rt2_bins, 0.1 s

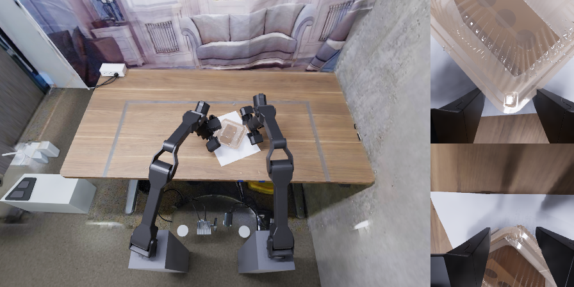R 547 -162 45, 29 28 -92, -88 -30 -37, 46. L 495 -7 35, 13 -47 -87, -93 -37 6, 47. Camera -97 -13 977, 51 0 -86, 1 -100 0

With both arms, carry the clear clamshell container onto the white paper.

0 129 126 128 128 127 128 87 127 130 127 128 128 129 86
